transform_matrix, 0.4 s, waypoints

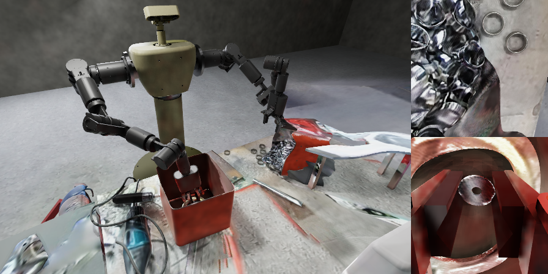R 508 -87 33, -2 18 -98, 14 97 18, 18. L 390 430 203, -6 3 -100, -100 -4 6, 78. Camera 1097 -350 821, -73 39 -56, 47 88 0
right matrix: -0.989 0.145 -0.022 0.508 0.138 0.974 0.181 -0.087 0.047 0.176 -0.983 0.033; gripper: 0.018
left matrix: 0.033 -0.998 -0.060 0.390 -0.999 -0.035 0.029 0.430 -0.031 0.059 -0.998 0.203; gripper: 0.078

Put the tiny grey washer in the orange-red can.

right matrix: -0.989 0.144 -0.022 0.507 0.137 0.974 0.181 -0.087 0.047 0.176 -0.983 0.033; gripper: 0.038
